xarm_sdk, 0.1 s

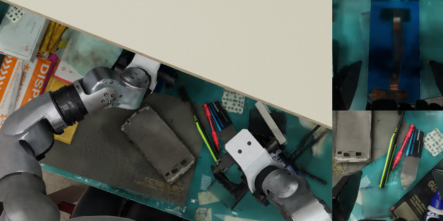R 214 -104 97, 26 50 -82, 88 -48 -2, 80. L 340 92 24, 54 -9 -83, -15 -99 0, 81. Camera 132 -7 891, 14 5 -99, 34 -94 0
right.set_servo_cartesian([213.9, -104.3, 97.3, -178.9, -34.6, 60.5])
right.set_gripper_position(838)
left.set_servo_cartesian([340.2, 92.2, 23.9, 179.8, -33.5, -8.8])
left.set_gripper_position(842)

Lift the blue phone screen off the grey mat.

right.set_servo_cartesian([213.8, -104.4, 97.3, -178.9, -34.5, 60.5])
right.set_gripper_position(850)
left.set_servo_cartesian([338.4, 94.0, 15.1, 179.9, -33.1, -8.8])
left.set_gripper_position(850)
